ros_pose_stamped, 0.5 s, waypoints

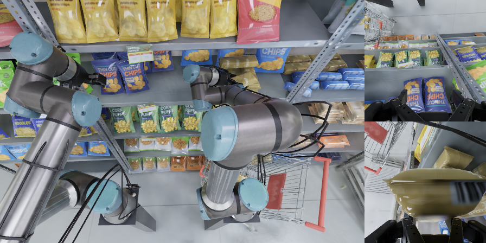R 537 -296 147, 34 -80 -49, 92 38 1, 59. L 366 331 309, 45 -2 -89, 2 100 -1, 88. Camera -160 -4 877, 53 -1 -85, -2 -100 1
right_pose: {position: {x: 0.5375, y: -0.2959, z: 0.1465}, orientation: {x: 0.481, y: 0.717, z: -0.278, w: 0.421}}
right_gripper: {position: 0.0592}
left_pose: {position: {x: 0.3662, y: 0.3308, z: 0.3090}, orientation: {x: 0.011, y: 0.972, z: -0.007, w: 0.234}}
left_gripper: {position: 0.0876}

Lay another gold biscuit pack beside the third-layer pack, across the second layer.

right_pose: {position: {x: 0.5799, y: -0.3441, z: 0.1331}, orientation: {x: 0.594, y: 0.625, z: -0.347, w: 0.369}}
right_gripper: {position: 0.0582}
